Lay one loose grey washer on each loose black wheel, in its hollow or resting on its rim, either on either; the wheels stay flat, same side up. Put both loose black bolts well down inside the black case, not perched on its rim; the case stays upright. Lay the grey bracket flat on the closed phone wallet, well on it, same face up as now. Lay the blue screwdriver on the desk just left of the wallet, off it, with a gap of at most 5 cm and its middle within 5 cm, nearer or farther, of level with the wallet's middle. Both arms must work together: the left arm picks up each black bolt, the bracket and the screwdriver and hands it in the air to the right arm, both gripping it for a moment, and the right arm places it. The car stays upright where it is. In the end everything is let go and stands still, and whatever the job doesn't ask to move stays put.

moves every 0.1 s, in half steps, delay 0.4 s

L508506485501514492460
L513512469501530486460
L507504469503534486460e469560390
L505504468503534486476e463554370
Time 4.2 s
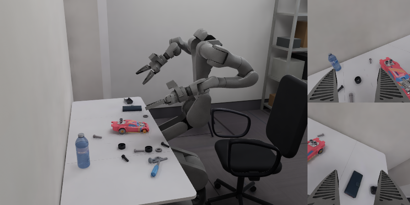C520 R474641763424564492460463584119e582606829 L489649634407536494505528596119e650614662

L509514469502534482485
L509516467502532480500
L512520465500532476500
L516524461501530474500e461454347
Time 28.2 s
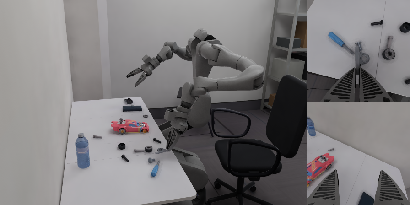C520 R457641743423555469448473581119e571617825 L520692591466592483455500589010e623581585

R458484415503470512500e438514480
R464486416507468513500e436510479
R470494423511466513500e436504479
R475502431515468514500e438498482
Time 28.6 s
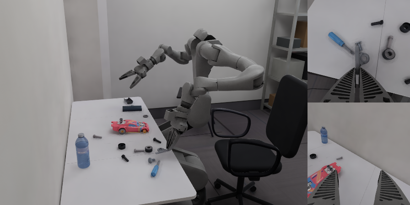C520 R448640725427550453435473571119e561623821 L520692591466592483455500589010e623581585

R482512440519468512500e438494482
R487518450523470510500e437488484
R488522463525472509500e439484486
R488526475527474509500e445482486
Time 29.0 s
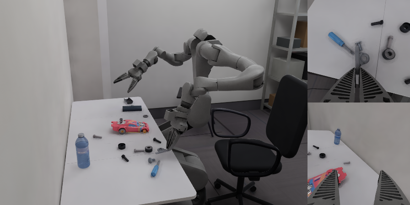C520 R444642708437549439422464552119e549625816 L520692591466592483455500589010e623581585

R487528489527476509500e453480489
R490530497527478507500e457480492
R489530507528482505500e463478492
R487526513526484505500e466480495
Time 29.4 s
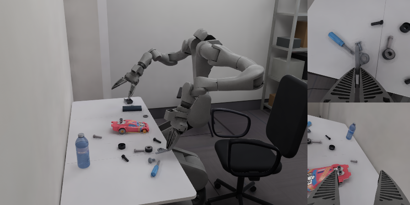C520 R443651699449558436415454526119e538623813 L520692591466592483455500589010e623581585

R486520517521488506500e474482497
R488516517518490504500e482484498
R493512513512494501500e486488499
R491504509508496503500e492492499
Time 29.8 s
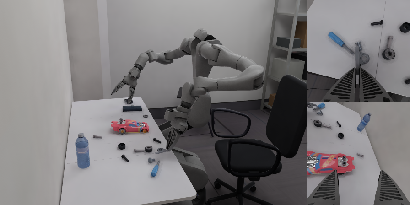C520 R443660699457569442414449503119e530620812 L520692591466592483455500589010e623581585

R496500504e496496500
hold
hold
hold
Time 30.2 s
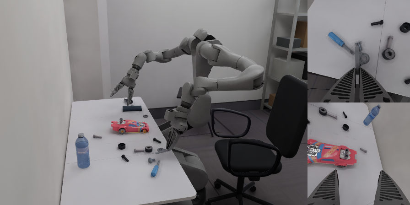C520 R442664702459574447415448493119e527617811 L520692591466592483455500589010e623581585

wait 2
L496500502500502502492e502504500
L483502510502504504492e500510500
L464502520501508508492e494520499
L443500528503510514492e488528499
L424498539504514519492e484536498
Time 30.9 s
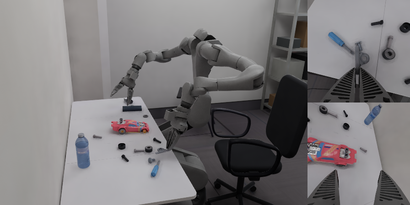C520 R441664702459575448416447491119e526617811 L520692591466592483455500589010e623581585

L408494551504518520492e476544498
L395488562504522524492e470550497
L384480573505526529492e464554496
L377472584505530529492e456556498
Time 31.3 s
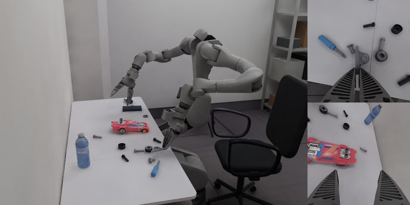C520 R441664702459575448416447491119e526617811 L513694597459591487461495592010e621586585

L374464594503532530492e444558496
L371454604501536532492e436556496
L374446612499540532492e430552497
L380438617497542532492e422548498
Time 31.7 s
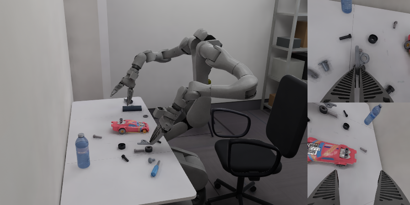C520 R441664702459575448416447491119e526617811 L493693613444583500479486597010e615596585

L389434622495546532492e416542498
L401432625491548533492e410532499
L413432622487548531492e406524499
L426434615483548528492e403514500
